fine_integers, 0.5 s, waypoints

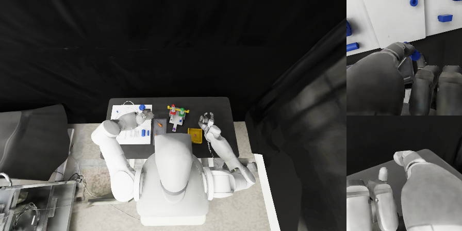R 494 -290 198, 96 -28 4, -24 -73 65, 24, tips -40 -79 197, -38 -108 196, -19 -77 100, 0 -79 94, 19 -84 81. L 512 217 88, 35 24 -91, 57 -82 0, 11, tips -38 89 191, -38 108 194, -17 76 101, 2 78 95, 22 81 85. Camera 48 -4 1268, 37 0 -93, -1 -100 -1
49445,-28972,19827,17648,3772,16524,2445,-4002,-7860,19713,-3755,-10836,19557,-1894,-7673,9978,-26,-7910,9380,1934,-8424,8125,51167,21668,8767,-28097,-8809,-6214,1111,-3834,8855,19132,-3842,10772,19369,-1651,7619,10133,189,7808,9482,2160,8086,8493

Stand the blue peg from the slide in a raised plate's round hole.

49443,-28965,19839,17672,3761,16521,2641,-3974,-7950,19678,-3738,-10788,19537,-1894,-7673,9978,-20,-7901,9389,1934,-8424,8125,47970,33397,9139,-26647,-12834,-4608,0,-3847,8832,19147,-3841,10770,19368,-1651,7619,10133,189,7809,9482,2159,8087,8493
